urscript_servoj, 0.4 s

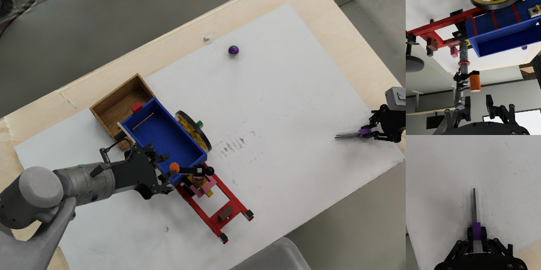R joints 43 78 -102 -59 55 -38 51, 283 -448 18, 25 63 -73, 92 -39 -2, 12. L joints -101 46 112 -101 118 -16 44, 391 22 266, -3 -70 -71, 99 -10 5, 24. Camera 189 64 1038, 27 -16 -95, -51 -86 0
servoj([0.7554, 1.3574, -1.7793, -1.0327, 0.9630, -0.6548, 0.8915]) # right
rq_move(213) # right
servoj([-1.7613, 0.8002, 1.9601, -1.7634, 2.0613, -0.2818, 0.7639]) # left
rq_move(167) # left

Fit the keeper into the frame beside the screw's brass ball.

servoj([0.7758, 1.3928, -1.7704, -1.0767, 0.9505, -0.6301, 0.8991]) # right
rq_move(255) # right
rq_move(170) # left
